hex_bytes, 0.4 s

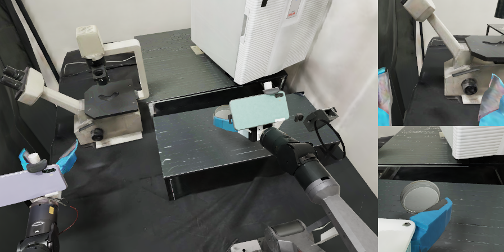R 144 567 540, -24 45 86, 97 2 25, 116. L -407 574 434, -28 8 96, 96 -1 28, 109. Camera 776, 0 75 66, 100 1 0

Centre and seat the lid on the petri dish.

79B7C27E582D7EB7E62697FC7EF7FD8007F7812336
